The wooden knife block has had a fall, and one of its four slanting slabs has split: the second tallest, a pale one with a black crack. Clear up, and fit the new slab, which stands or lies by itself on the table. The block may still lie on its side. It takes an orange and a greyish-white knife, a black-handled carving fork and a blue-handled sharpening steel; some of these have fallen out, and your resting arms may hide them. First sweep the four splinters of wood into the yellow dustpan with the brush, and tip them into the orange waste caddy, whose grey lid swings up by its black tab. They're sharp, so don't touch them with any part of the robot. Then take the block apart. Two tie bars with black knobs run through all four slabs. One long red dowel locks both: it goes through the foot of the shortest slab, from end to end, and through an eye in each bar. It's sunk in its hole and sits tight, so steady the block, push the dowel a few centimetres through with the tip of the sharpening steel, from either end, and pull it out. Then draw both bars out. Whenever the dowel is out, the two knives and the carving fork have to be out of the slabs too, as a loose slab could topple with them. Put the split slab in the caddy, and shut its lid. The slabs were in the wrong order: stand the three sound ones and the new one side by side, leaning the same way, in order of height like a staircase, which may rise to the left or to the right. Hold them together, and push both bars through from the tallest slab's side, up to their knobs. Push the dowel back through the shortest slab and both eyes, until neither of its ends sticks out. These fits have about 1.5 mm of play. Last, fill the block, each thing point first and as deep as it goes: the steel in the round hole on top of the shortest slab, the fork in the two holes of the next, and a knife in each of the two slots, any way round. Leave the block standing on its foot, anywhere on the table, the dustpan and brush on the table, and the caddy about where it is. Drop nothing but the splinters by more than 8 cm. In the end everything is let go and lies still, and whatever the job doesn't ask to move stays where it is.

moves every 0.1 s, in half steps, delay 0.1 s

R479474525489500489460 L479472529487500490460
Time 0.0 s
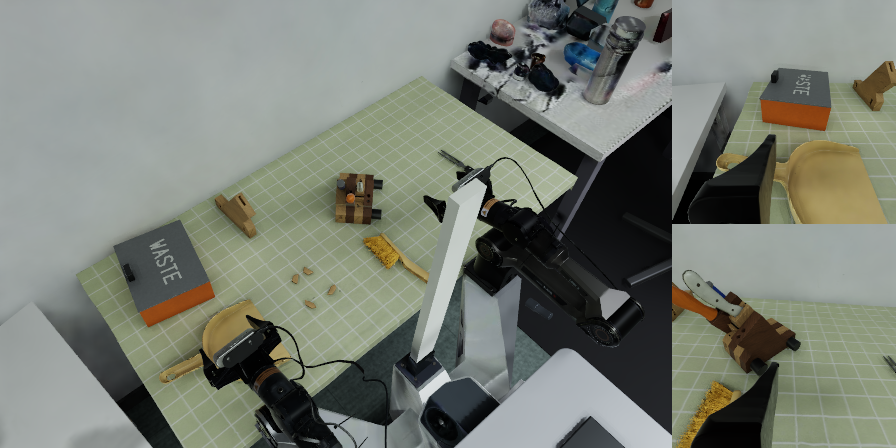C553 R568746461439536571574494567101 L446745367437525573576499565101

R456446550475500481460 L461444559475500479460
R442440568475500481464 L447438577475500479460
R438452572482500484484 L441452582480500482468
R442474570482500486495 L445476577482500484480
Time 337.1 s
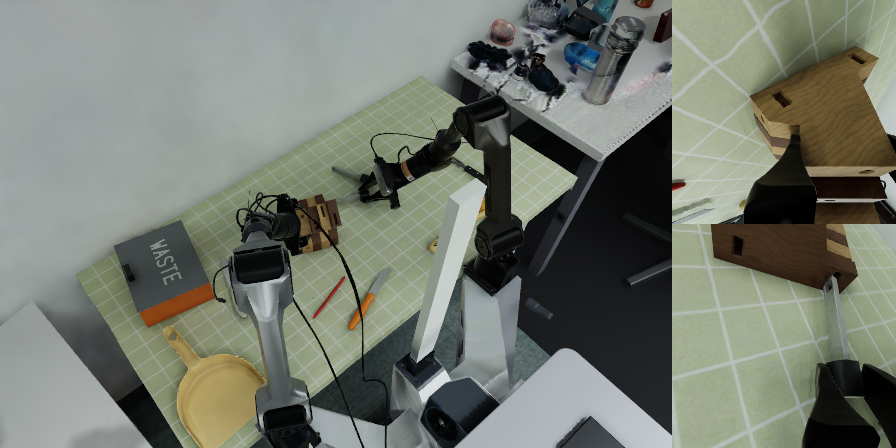C553 R523781489428569497467468589028 L483771453534572561476444580064

R497498512
R499498506
R500500504
R499500506
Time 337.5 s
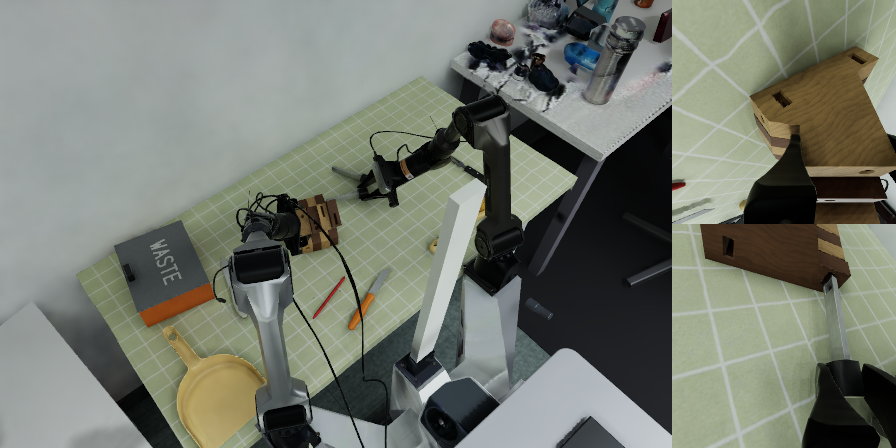C553 R523781490428569498467468589028 L483771453534572561477444580064

R499500506
R499500506
R500498504
R501498506
R500500504
R500498504
R500498504
R500498504
R498500502
R496500500
R494500499
R494500499
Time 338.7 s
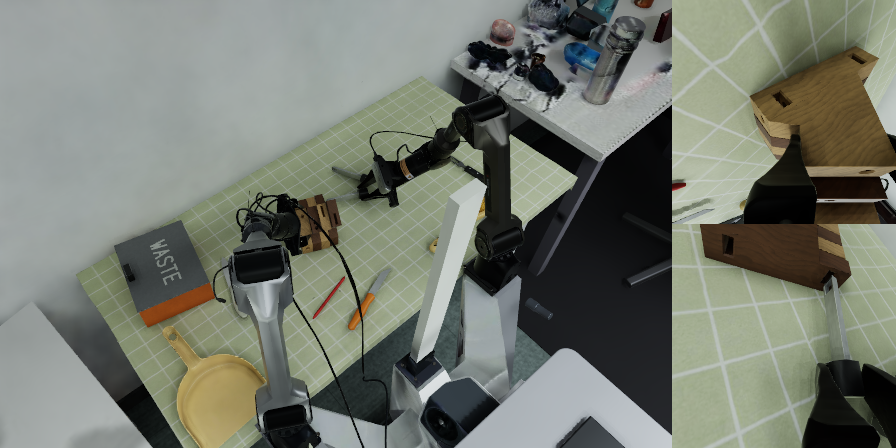C553 R523781490428569498467469589028 L483771453534572561477444580064

R492500497
R490500497
R486500498
R486502498
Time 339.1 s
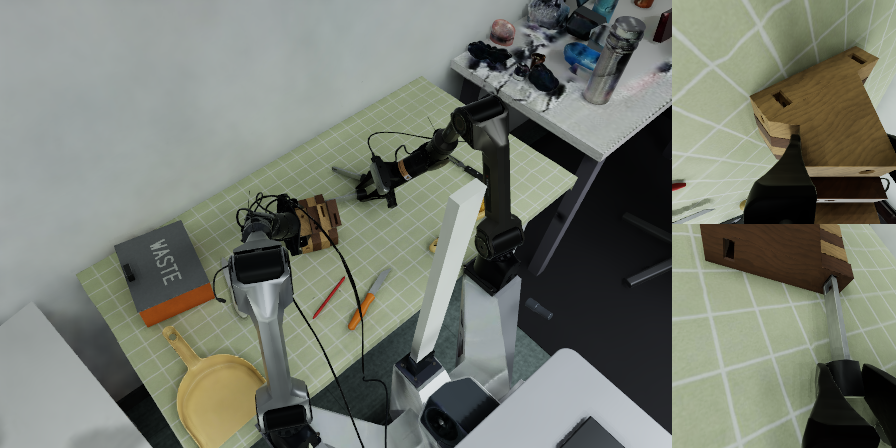C553 R521781489428569498467469589028 L483771453534572561477444580064

R490502499
R492500501
R496500500
hold
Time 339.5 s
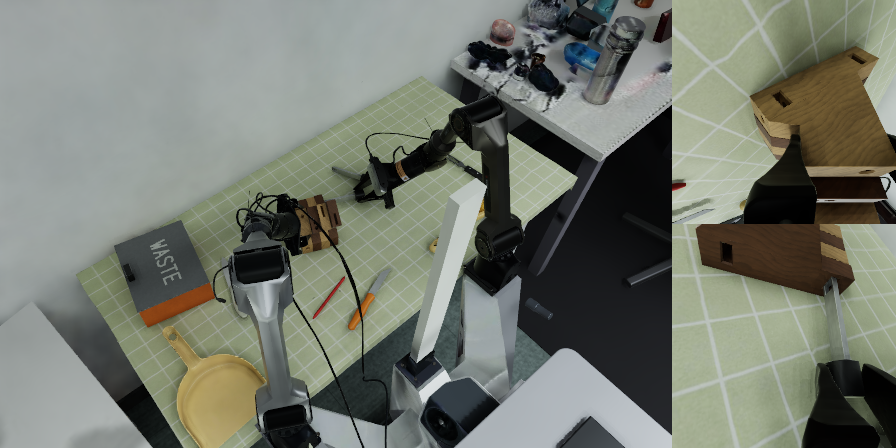C553 R520781489428569498468469589028 L483771453534572561477444580064

hold
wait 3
R494500499500498502490
R488500497
R483498494
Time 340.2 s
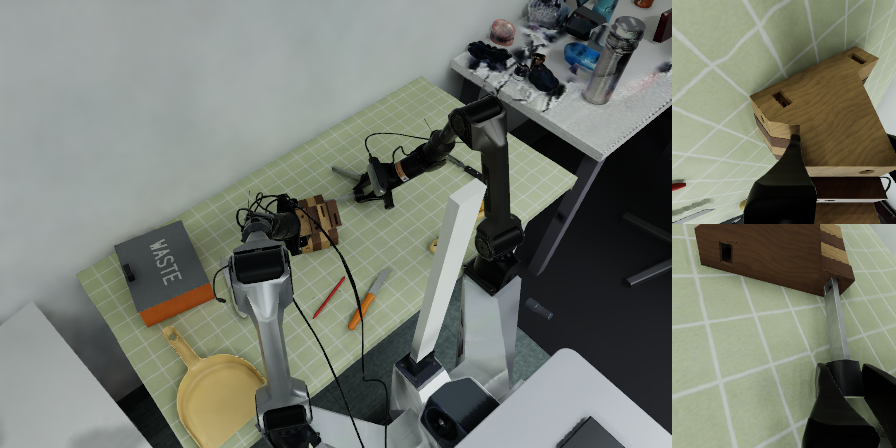C553 R520781489428569498467469589028 L483771453534572561477444580064

R483498492
R481498492500498500490
R479498494
R477498493
